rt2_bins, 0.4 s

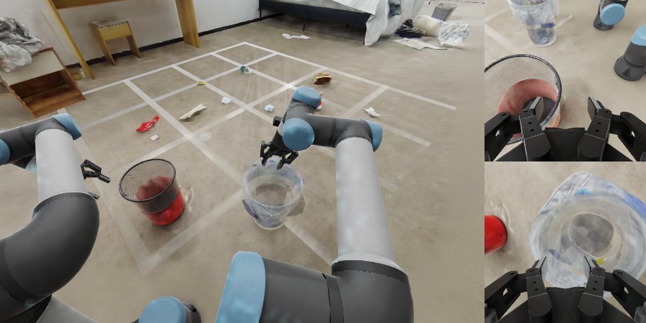R 455 -130 362, 2 27 -96, -10 -96 -27, 49. L 354 484 358, -6 -71 -71, -99 14 -6, 60. Camera -74 -36 924, 69 2 -72, 0 -100 -3

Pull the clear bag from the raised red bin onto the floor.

0 128 128 128 128 128 128 107 128 128 128 128 128 128 75
